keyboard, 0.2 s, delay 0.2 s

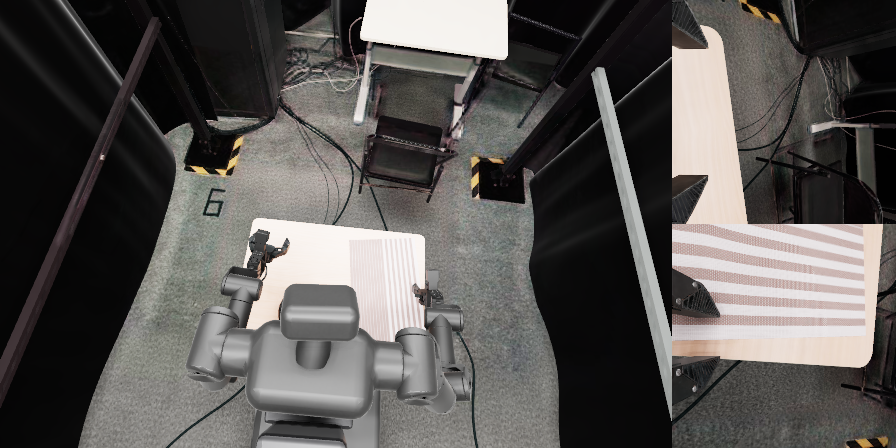R 399 1531 366, 0 85 52, 100 0 1, 38. L -225 1391 548, 19 58 79, 97 2 -25, 108. Camera 1548, 2 92 39, 100 -2 0

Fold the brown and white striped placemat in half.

R> f1 s1 x38
